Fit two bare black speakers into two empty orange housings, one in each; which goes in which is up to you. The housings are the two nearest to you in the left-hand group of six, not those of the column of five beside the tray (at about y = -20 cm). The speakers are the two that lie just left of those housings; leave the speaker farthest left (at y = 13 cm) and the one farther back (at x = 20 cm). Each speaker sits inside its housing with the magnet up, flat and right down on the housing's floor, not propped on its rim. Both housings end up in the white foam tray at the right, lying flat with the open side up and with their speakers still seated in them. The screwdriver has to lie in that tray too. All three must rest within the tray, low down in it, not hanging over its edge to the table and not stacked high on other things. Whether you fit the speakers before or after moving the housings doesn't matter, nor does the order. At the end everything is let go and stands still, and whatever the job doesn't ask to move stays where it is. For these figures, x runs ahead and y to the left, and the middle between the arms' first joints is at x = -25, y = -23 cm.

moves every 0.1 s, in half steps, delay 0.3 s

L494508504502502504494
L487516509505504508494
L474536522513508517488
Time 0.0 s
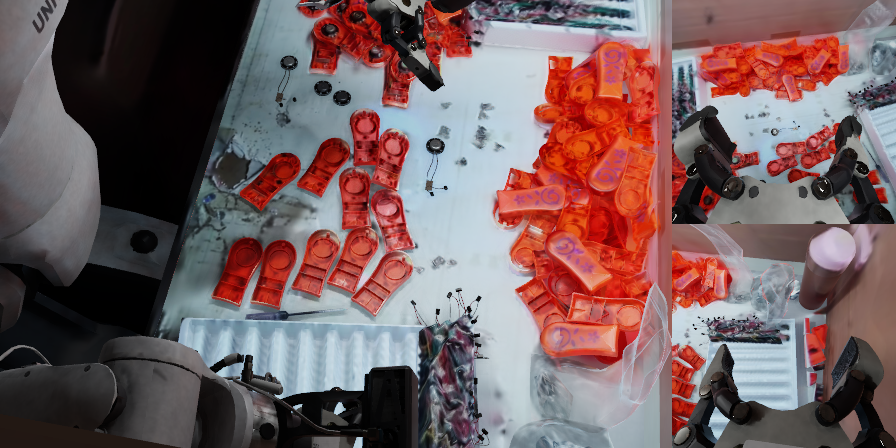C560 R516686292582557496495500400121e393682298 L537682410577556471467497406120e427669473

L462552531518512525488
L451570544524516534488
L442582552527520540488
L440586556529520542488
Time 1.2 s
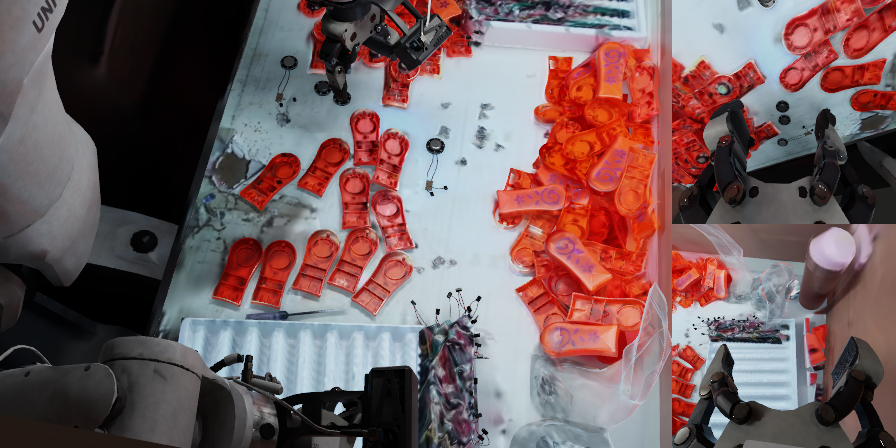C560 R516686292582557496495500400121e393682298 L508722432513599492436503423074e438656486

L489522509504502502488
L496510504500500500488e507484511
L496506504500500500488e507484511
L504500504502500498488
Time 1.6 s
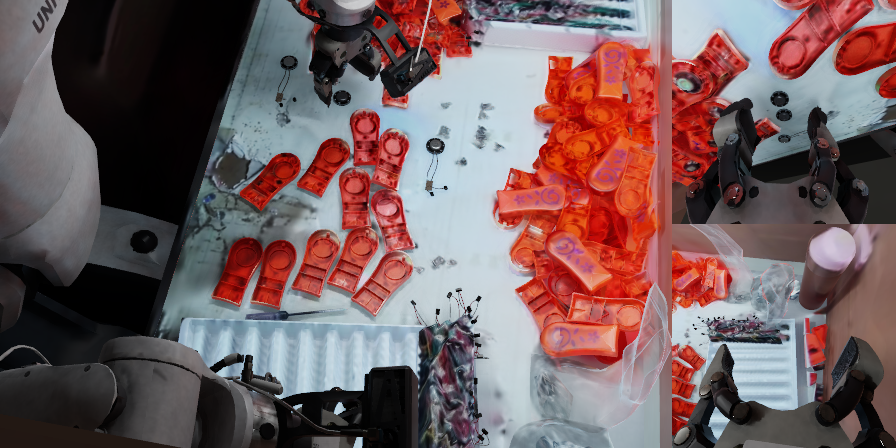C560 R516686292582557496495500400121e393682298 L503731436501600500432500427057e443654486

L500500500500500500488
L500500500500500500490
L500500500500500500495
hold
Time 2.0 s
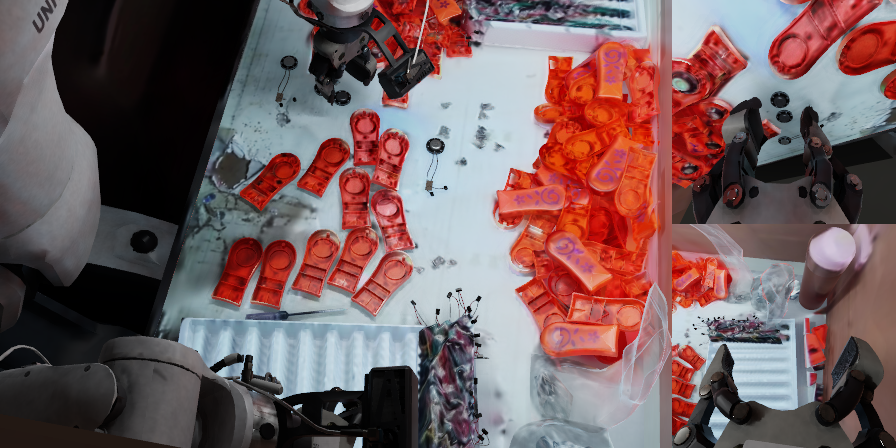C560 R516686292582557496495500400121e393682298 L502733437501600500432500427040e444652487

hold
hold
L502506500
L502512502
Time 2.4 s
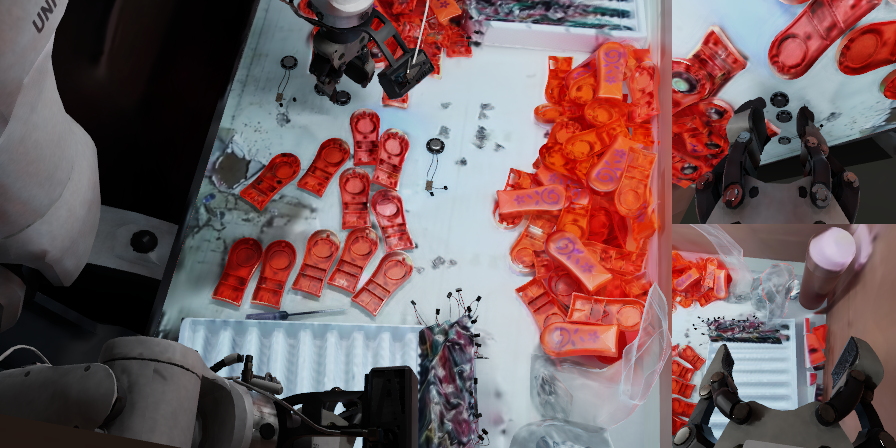C560 R516686292582557496495500400121e393682298 L502733437501600500432500427033e444652487

L502512500
L502512500e518482507
L502512500e521478508
L503510508
L500512502
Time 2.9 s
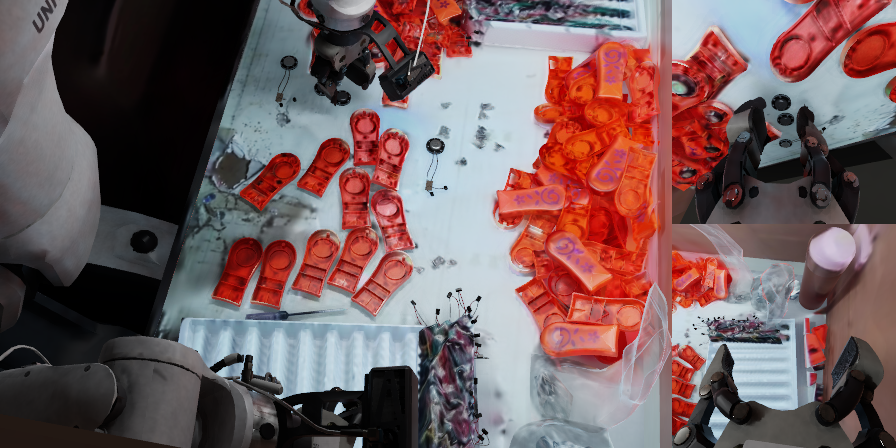C560 R516686292582557496495500400121e393682298 L502735437501600499432500427033e444652487

L500512500
L500510500e512490501
L500508500e516486503
L502504504502500500494
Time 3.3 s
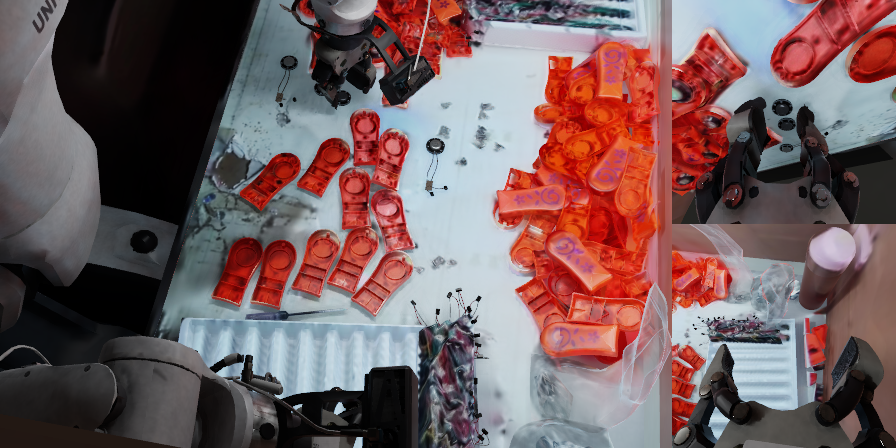C560 R516686292582557496495500400121e393682298 L503737437501600500432500427033e446650488

L500502500500500500494
L500500500500500500488
L500500500500500500488
L500500500500500500488
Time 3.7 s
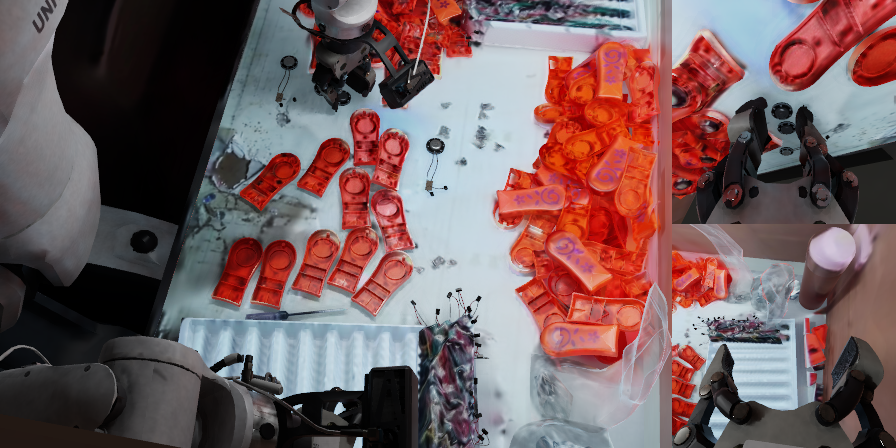C560 R516686292582557496495500400121e393682298 L503738437501600500432500427029e448649488

L500500500500500500488
L500500500500500500494
L500500500500500500494
L500500500500500500494
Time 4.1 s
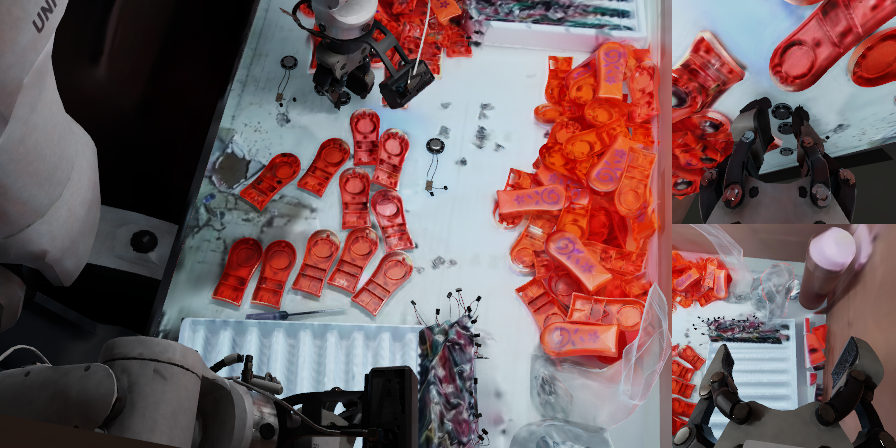C560 R516686292582557496495500400121e393682298 L503738437501600500432500427022e448649488

L500500500500500500504
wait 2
L500490500
L500478500
L498466496500512500500
L499460492500526500500
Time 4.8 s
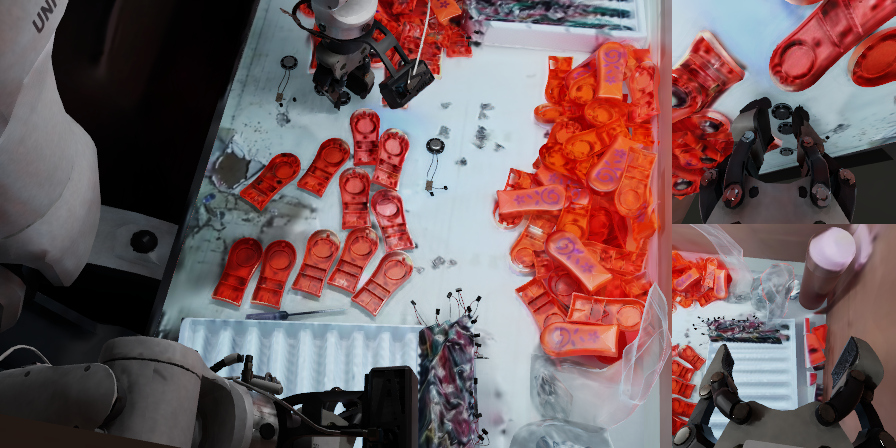C560 R516686292582557496495500400121e393682298 L503738437501600500432500427022e448648489

L490466475500542500500e519472509
L479476464500554500500e524476504
L473488458500560500500
L473498456500558498500
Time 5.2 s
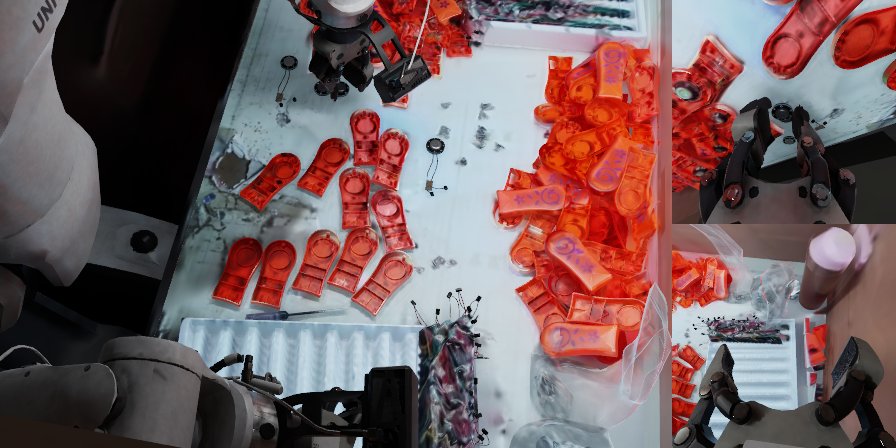C560 R516686292582557496495500400121e393682298 L502732436500600500422500437022e449646490

L471502454500558500500
L470504452500558500500
L471504454500558500500e525500486
L470502452500558502500e527498484
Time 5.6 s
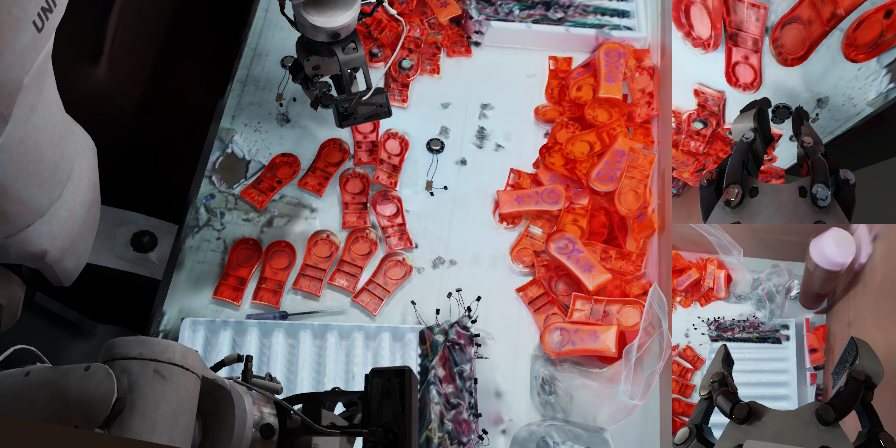C560 R516686292582557496495500400121e393682298 L496730428501600500403501475022e453644489

L475500454500560500500
L473502452498560500500
L473504456498554500500
L475504460500548500500e532494480
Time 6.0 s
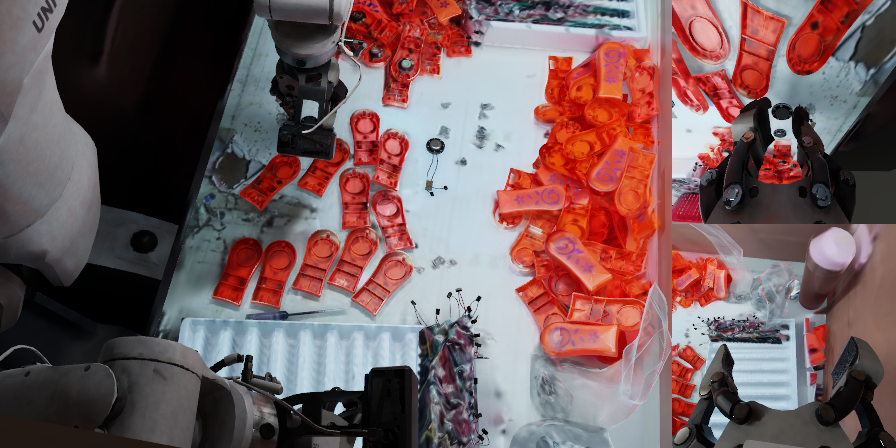C560 R516686292582557496495500400121e393682298 L490731418500600500402500518022e457645486

L478502466500540500500e535486483
L488500475500532498500
L490500479500516500500
L488500479
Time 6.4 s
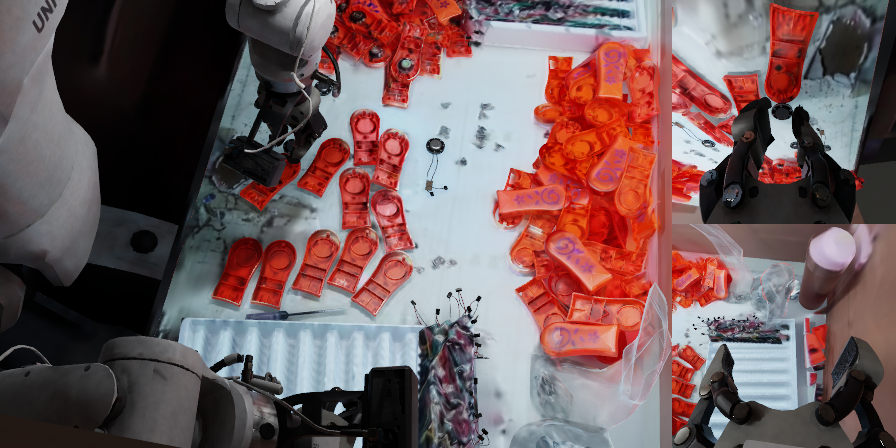C560 R516686292582557496495500400121e393682298 L485731410499600499415500553022e461646482

L495500488e521488492
L498500496e518484495
L504498502
hold
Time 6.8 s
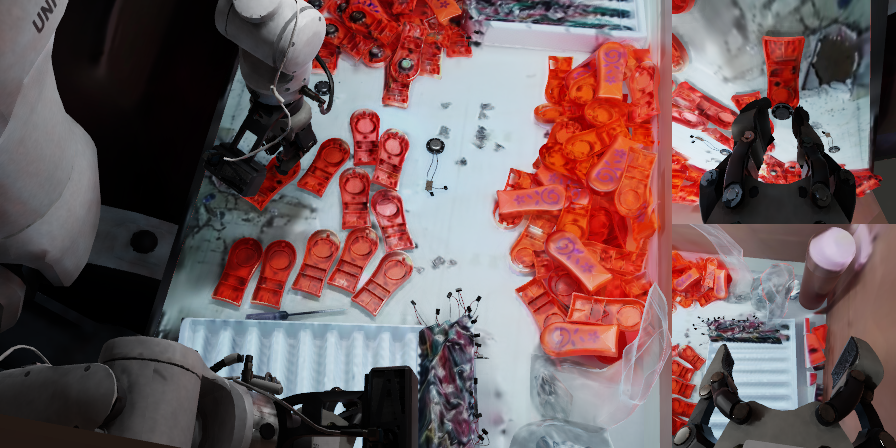C560 R516686292582557496495500400121e393682298 L482732406499600499421500561022e464645480

hold
hold
L496508498500502500500
L494516498
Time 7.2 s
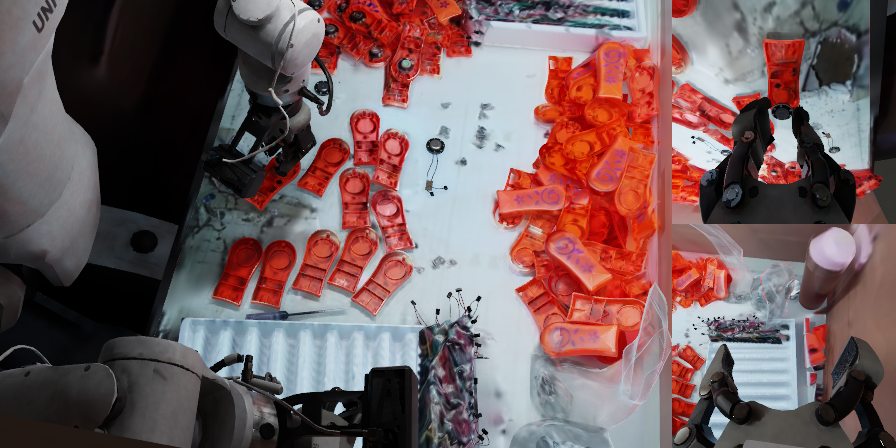C560 R516686292582557496495500400121e393682298 L482732406500600499421500561022e466644479

L494522498
L494524500e515494491
L496520500e519486491
L504510502
L504504500500502498514
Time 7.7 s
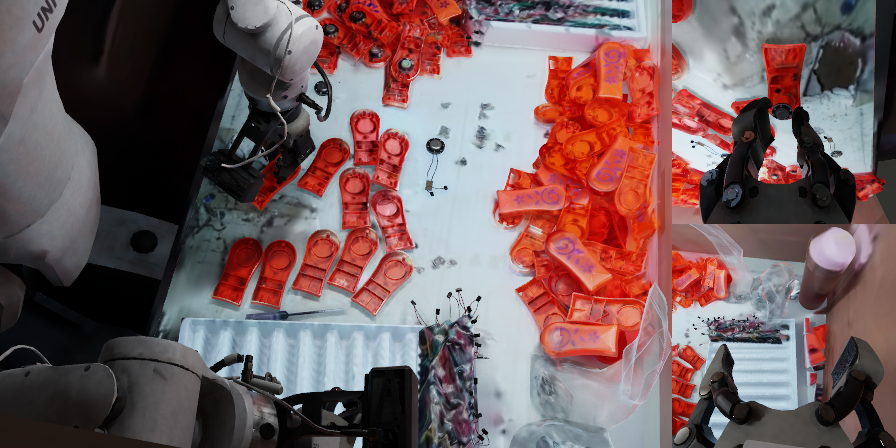C560 R516686292582557496495500400121e393682298 L482734405499600499421500562022e466644479

hold
hold
L500502500500500500493
L498502500500500500494
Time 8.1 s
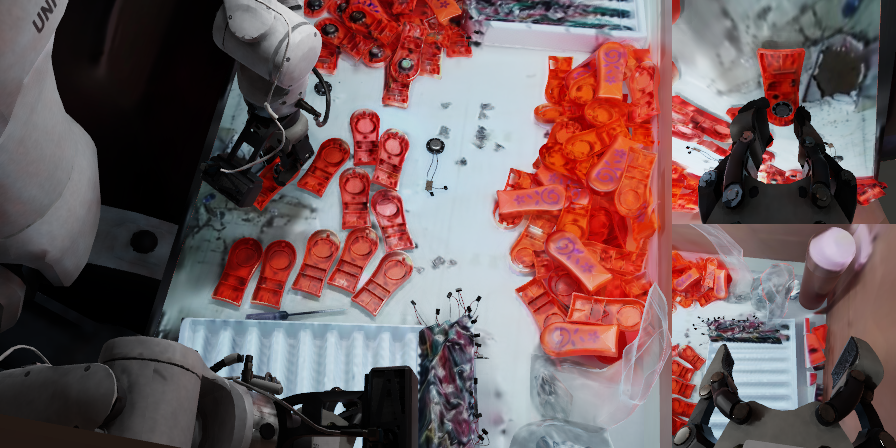C560 R516686292582557496495500400121e393682298 L482736406500600499422500562029e468643478

L500502500500500500495
hold
hold
hold
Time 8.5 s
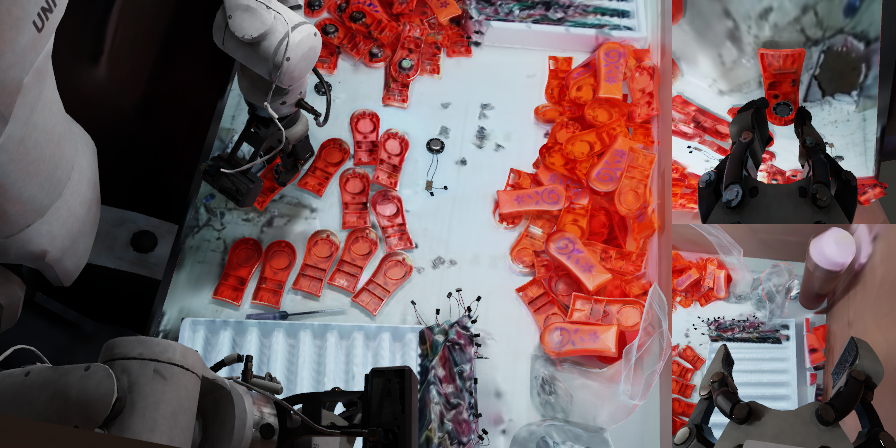C560 R516686292582557496495500400121e393682298 L482736405500600499422501562027e468643478

L498492502
L498482500
L495484492500500500520e515486493
L493490481500500498520e519490485
L489496481500502500512
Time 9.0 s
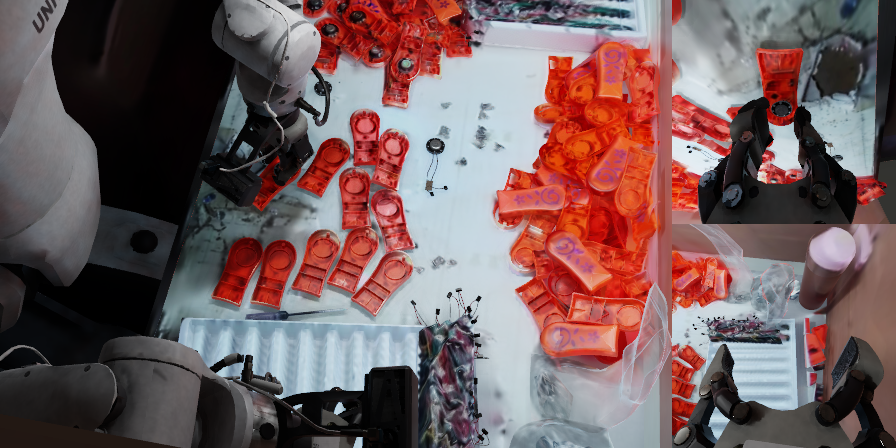C560 R516686292582557496495500400121e393682298 L481736406500600499422500562026e468642478

L487498483
L495498492
L496498496
hold
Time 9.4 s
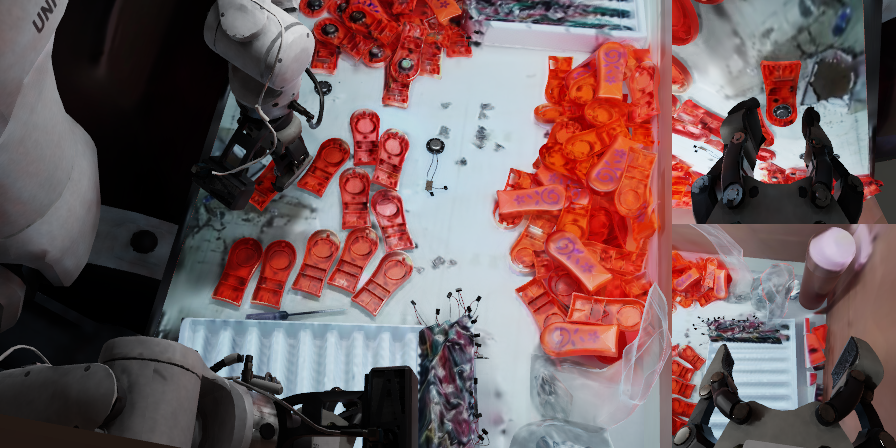C560 R516686292582557496495500400121e393682298 L479734403500600499422500562046e471641476

hold
L500506500
L500512500
L500510500
L498512500
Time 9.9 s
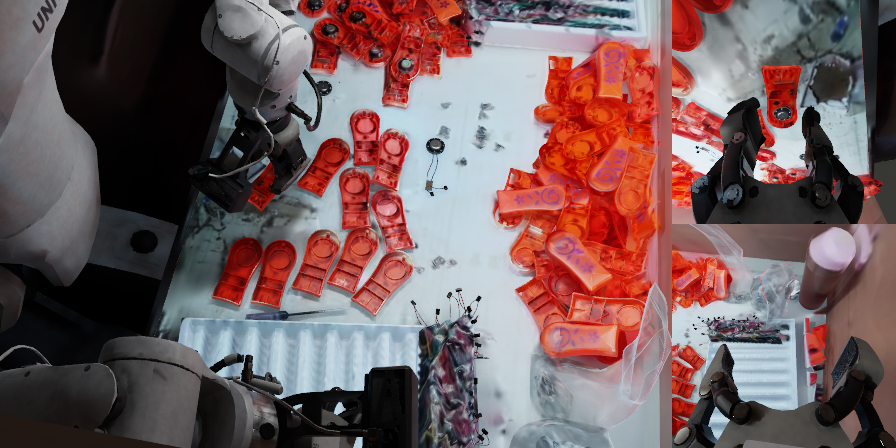C560 R516686292582557496495500400121e393682298 L479734402500600499422500562046e471642476

L498514500e511496491
L498512500e511492491
L504508500
L504508500
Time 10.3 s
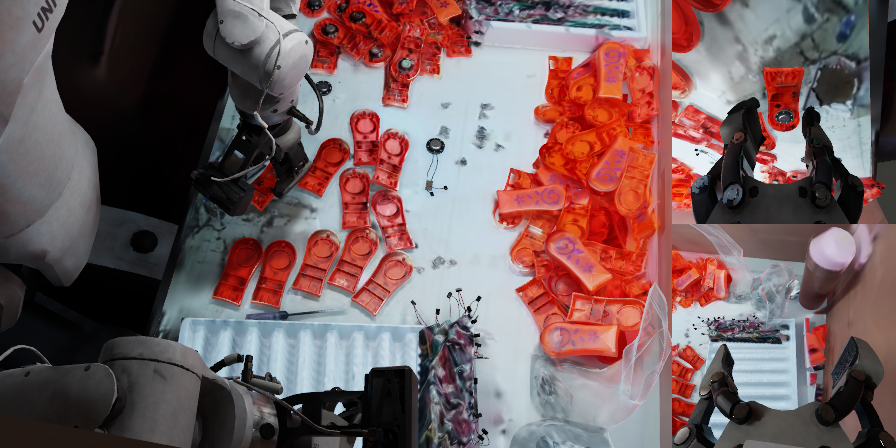C560 R516686292582557496495500400121e393682298 L479736402499600499422500562046e471642475

L502506500500500498494
L500504500500500500494
L496502500500502500488
L498502500502502500488
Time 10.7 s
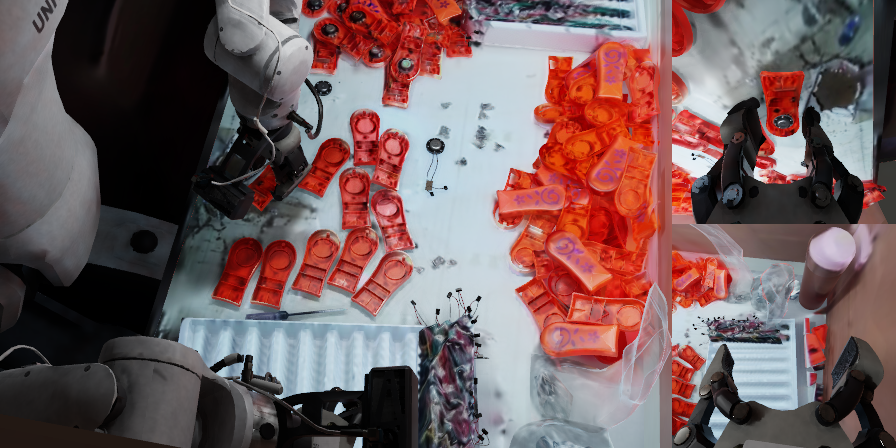C560 R516686292582557496495500400121e393682298 L479738402500600499422501562045e472642474

L496502500502500500488
L498502502500500502494
L498502502500500502494
L498502502500500500494
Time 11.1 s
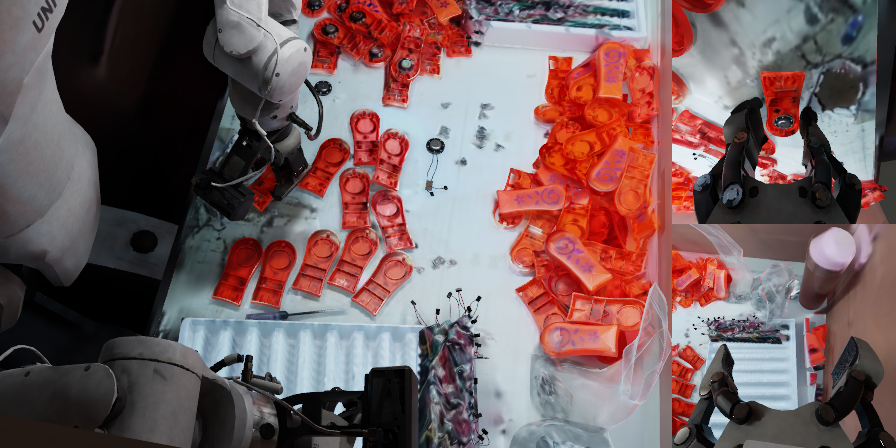C560 R516686292582557496495500400121e393682298 L479738402501600499422501563040e472642474

L498502502500500500504
hold
hold
hold
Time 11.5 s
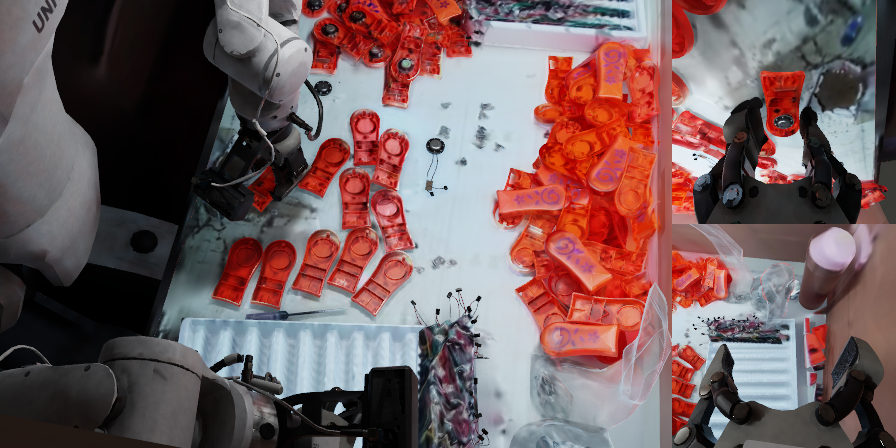C560 R516686292582557496495500400121e393682298 L479738402500600499422501563040e472642474

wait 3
L498490502
L498480502
L502452494
L507426488
L504434444498490498500
L497454406498478498500
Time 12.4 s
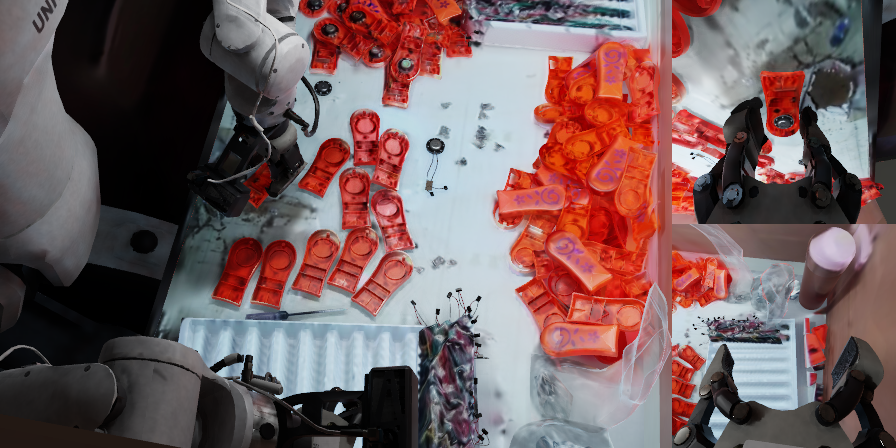C560 R516686292582557496495500400121e393682298 L478735403499600500422499563040e473641474

L491476381498474498500e550516397
L491490379498470498500e546512387
L493496383500470496500
L489496383500470498500
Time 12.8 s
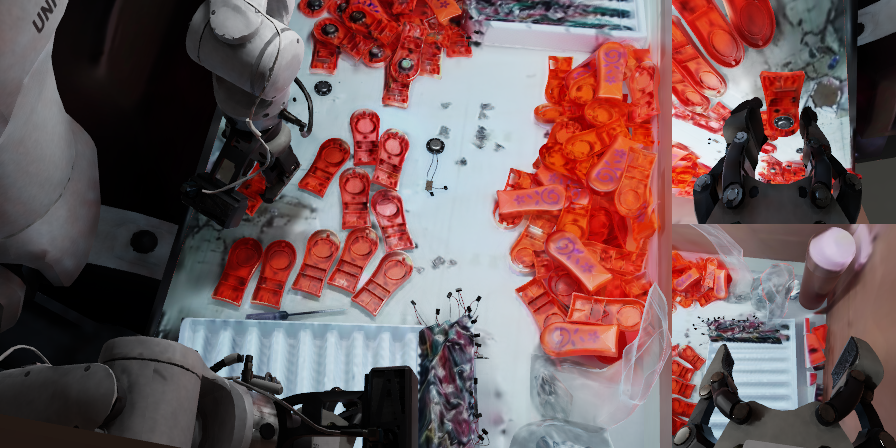C560 R516686292582557496495500400121e393682298 L476725390499600500415499553040e477641466

L485496379498468500500
L483498380498468500500e507502382
L483498380500468500500e503490380
L493496383500470496500
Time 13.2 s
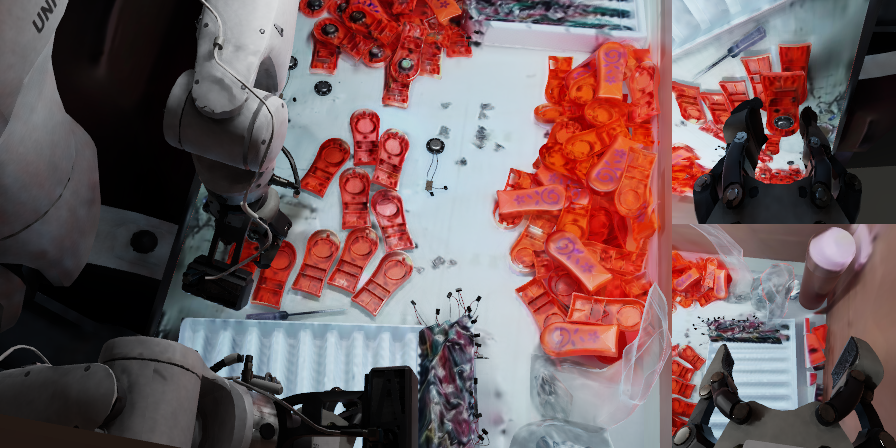C560 R516686292582557496495500400121e393682298 L474724366500600500405500531040e483645443

L490498391500476498500
L485500399500484502500
L489516427500492502500e482480422
L492532451e486480443
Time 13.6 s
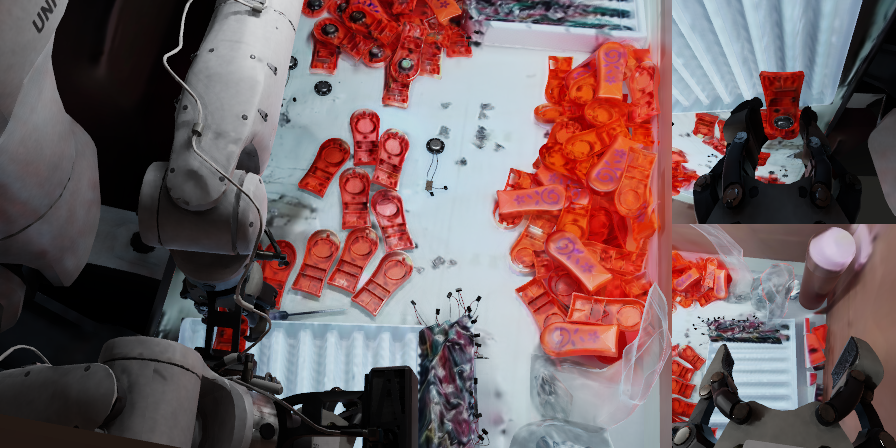C560 R516686292582557496495500400121e393682298 L471725342501600499400501509040e481646420

L509530481
L504520494
L500514500
L498510498
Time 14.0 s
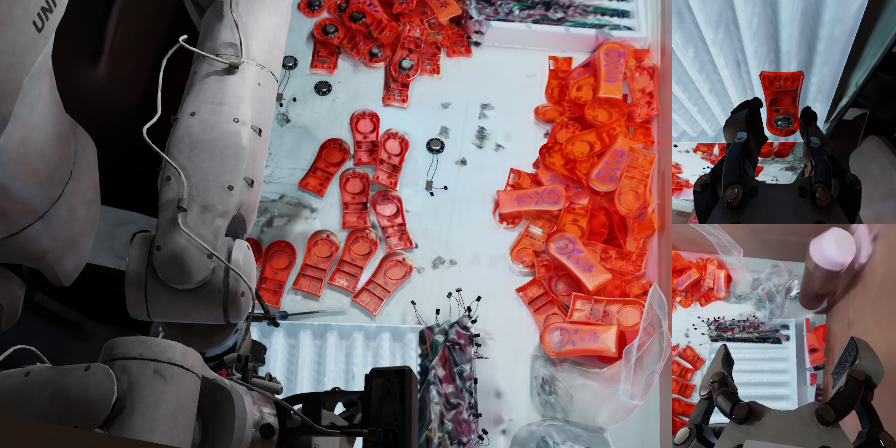C560 R516686292582557496495500400121e393682298 L468729329500600499400500503040e476645405

L498506496e505484490
Le509480491
hold
hold
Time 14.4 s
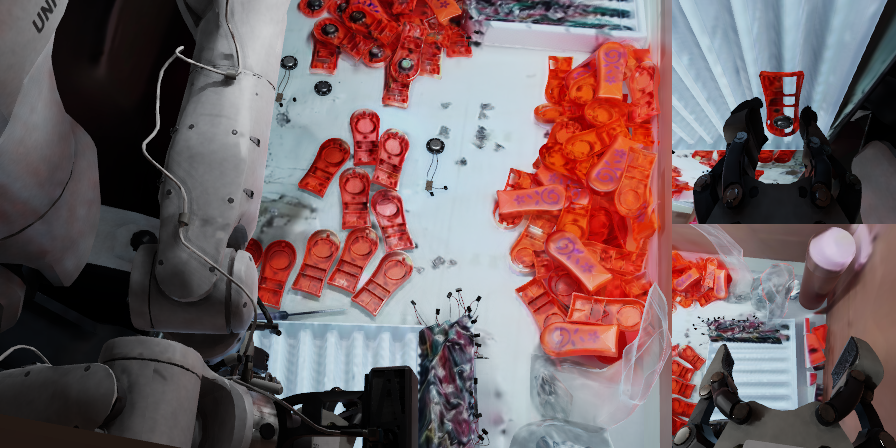C560 R516686292582557496495500400121e393682298 L469732329500600499400500503040e475645404

hold
hold
L500502500500500500514
L500500500500500500511
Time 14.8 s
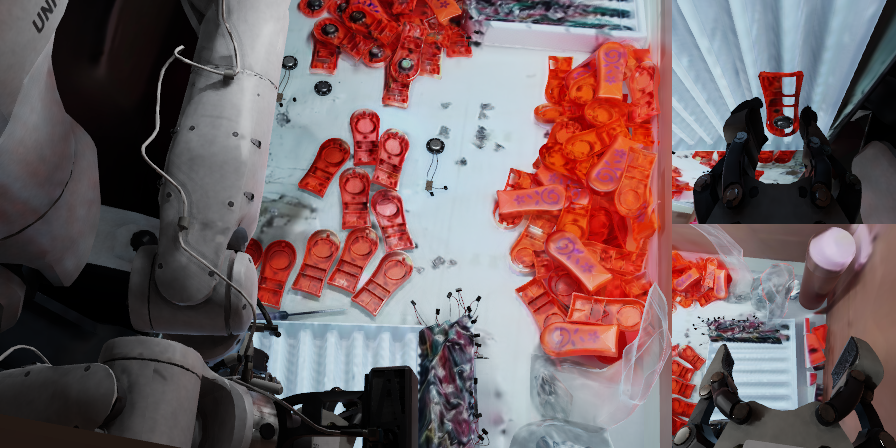C560 R516686292582557496495500400121e393682298 L468732329500600500400500504040e476643403

L500498500500500500506
hold
L500486498
L500476498e514474497
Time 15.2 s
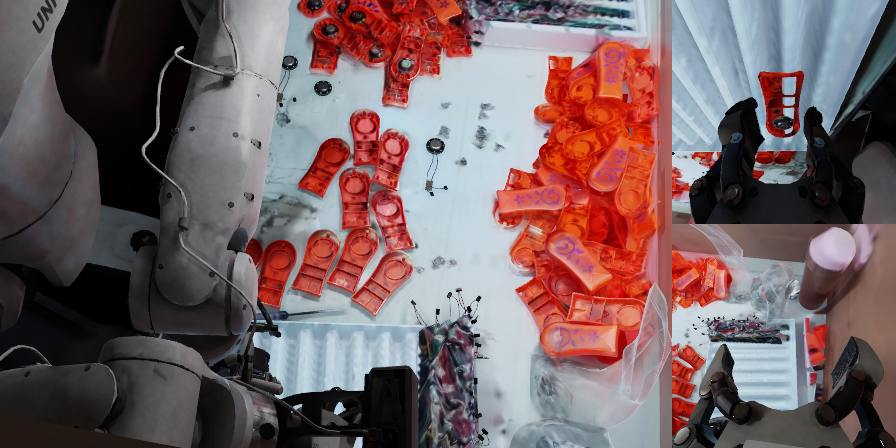C560 R516686292582557496495500400121e393682298 L468732329500600500400500504050e476643403

L508460521e533464520
L521452546
L528470584500504498494
L530486609498506500494
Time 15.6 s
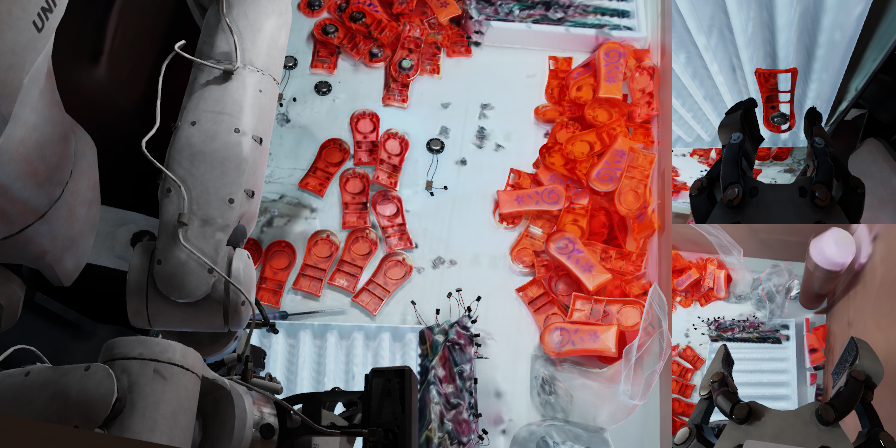C560 R516686292582557496495500400121e393682298 L468729330499600500400499503050e478640405

L533496625500508498488
L531496625500512498488e532458609
L529496622500514500491e522454608
L533496625500514500500
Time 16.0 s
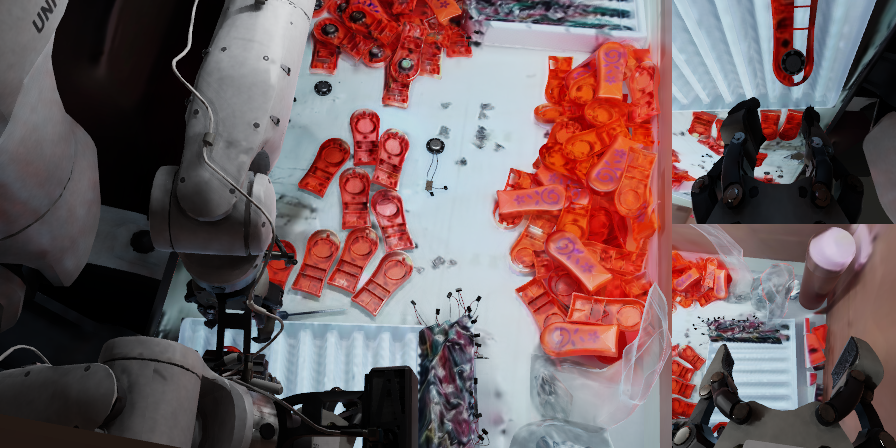C560 R516686292582557496495500400121e393682298 L473725348500600499400500506043e487635421

L531498625500512498500
L531498625500512498500
L531496623500512500500
L533496625500512500500
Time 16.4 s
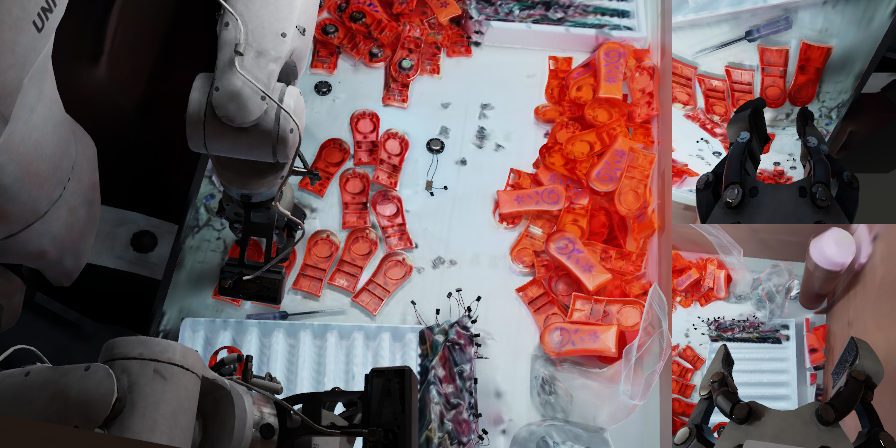C560 R516686292582557496495500400121e393682298 L479725374500600499401500515033e490628444

L531496625500512500500e452474611
L531498625502510500500e442480606
L527500622500510500500
L527500622500510500500
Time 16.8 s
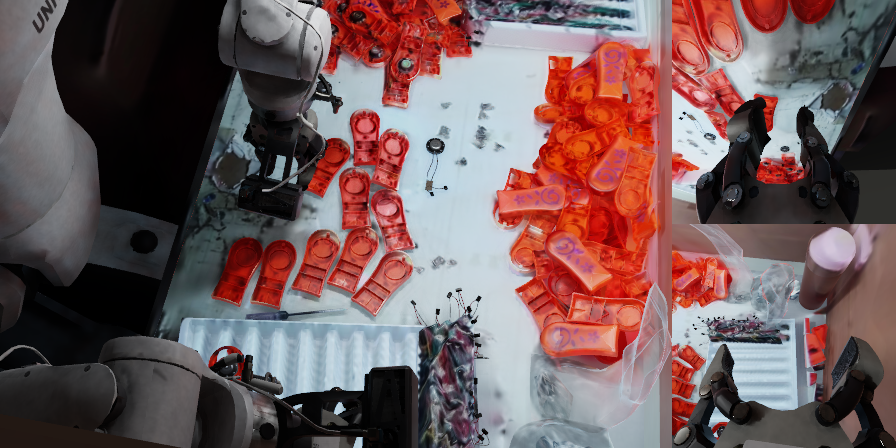C560 R516686292582557496495500400121e393682298 L485725399500600499403500525033e485620467

L528502614500510500500
L530508605500508498500
L524522582
L518532559502502500500
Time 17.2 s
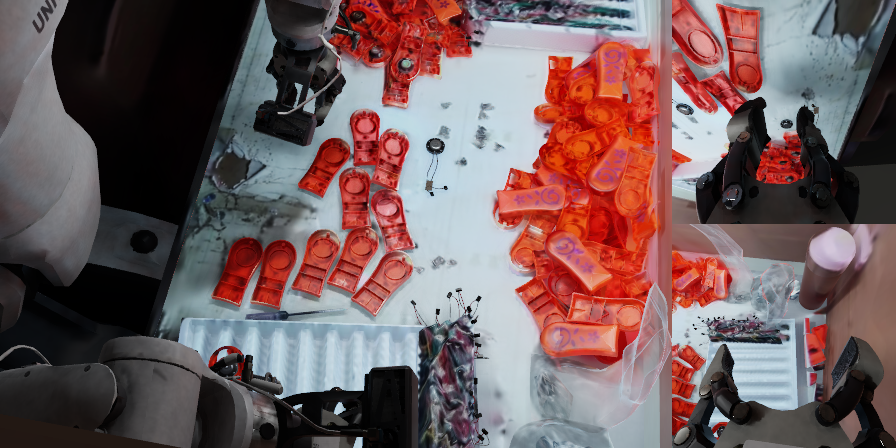C560 R516686292582557496495500400121e393682298 L491726424499600499406500534033e473616485

L507526537
L504518524e490510505
L501508510e492510505
L502502500
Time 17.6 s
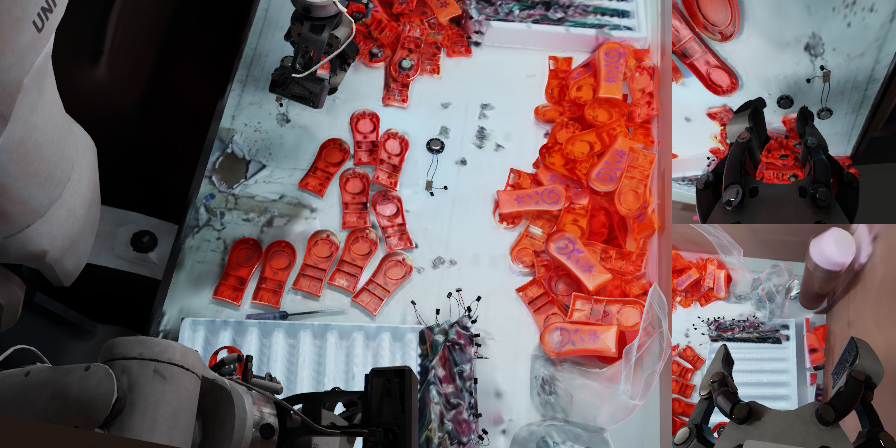C560 R516686292582557496495500400121e393682298 L495731439500600499407500538033e466614492

L504498496
L504498498
L504498498
L504498498
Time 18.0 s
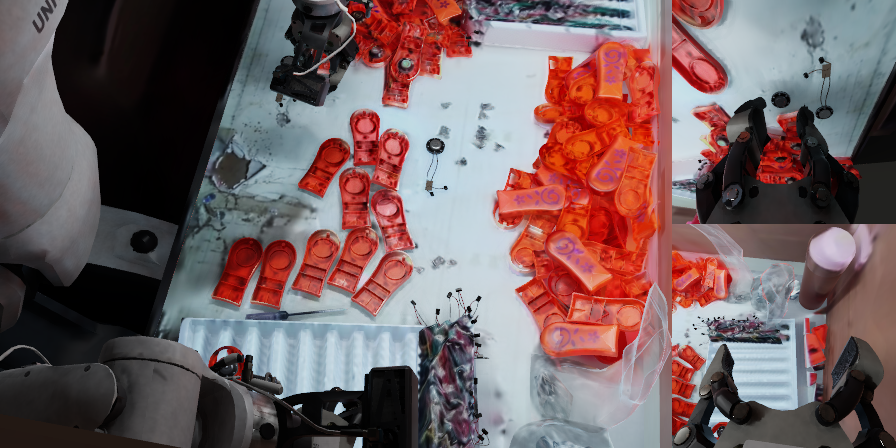C560 R516686292582557496495500400121e393682298 L495733442499600500407500538033e465616492

L504498498
L504498498
hold
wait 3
L500504498
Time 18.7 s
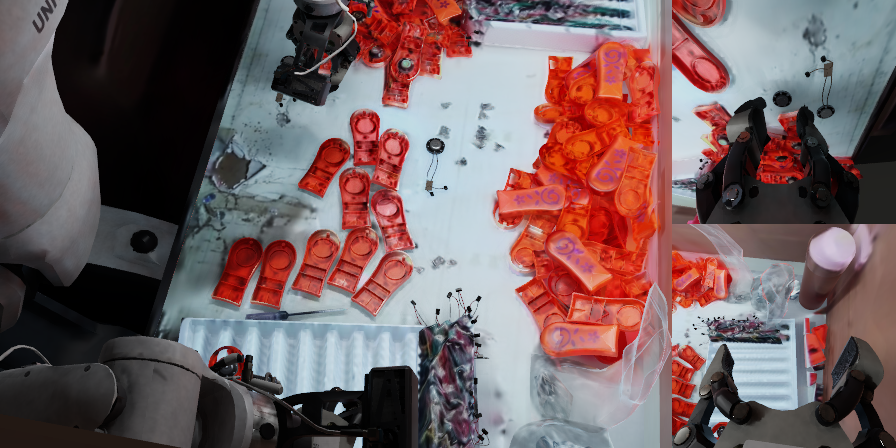C560 R516686292582557496495500400121e393682298 L495732442500600500407500538033e465616492

L500508498
L498510500
L498510500
L498512500
L498514502
L498514504
